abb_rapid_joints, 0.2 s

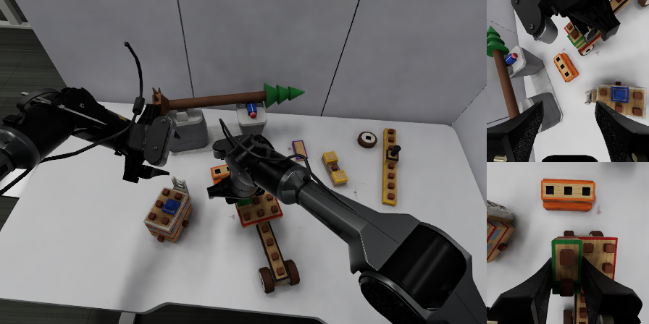R joints 49 122 -99 -8 59 28, 339 31 110, 24 10 -96, 39 -92 0, 31. L joints -7 88 -69 -27 52 110, 359 181 207, 34 -40 -85, -89 16 -44, 70. Camera 13 -10 697, 57 6 -82, 11 -99 0
T_ROB_R: MoveAbsJ [49.4,122.4,-98.7,-8.0,59.2,28.0], vmax, fine, tool0;
T_ROB_R: g_MoveTo 31.1;
T_ROB_L: MoveAbsJ [-7.1,87.9,-69.0,-26.7,52.3,110.2], vmax, fine, tool0;
T_ROB_L: g_MoveTo 69.9;

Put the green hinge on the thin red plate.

T_ROB_R: MoveAbsJ [49.2,122.3,-97.6,-8.1,58.3,28.0], vmax, fine, tool0;
T_ROB_R: g_MoveTo 0.0;
T_ROB_L: g_MoveTo 69.6;
